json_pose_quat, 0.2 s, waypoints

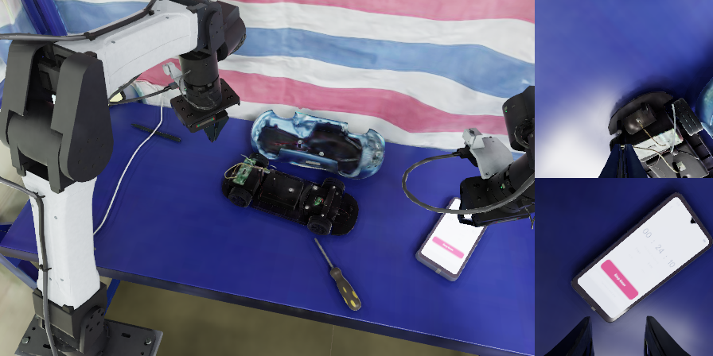R 289 -249 128, 20 9 -97, 39 -92 0, 34. L 369 209 122, 2 -1 -100, 71 -70 2, 3. Camera -121 9 698, 58 11 -81, 20 -98 1
{"right": {"position": [0.289, -0.249, 0.128], "rotation": [0.025, -0.974, -0.198, -0.110], "gripper": 0.034}, "left": {"position": [0.369, 0.209, 0.122], "rotation": [0.008, 0.923, 0.384, 0.006], "gripper": 0.003}}

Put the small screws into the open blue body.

{"right": {"position": [0.268, -0.219, 0.119], "rotation": [0.026, -0.971, -0.211, -0.110]}, "left": {"position": [0.393, 0.175, 0.119], "rotation": [0.037, 0.897, 0.440, 0.007], "gripper": 0.000}}
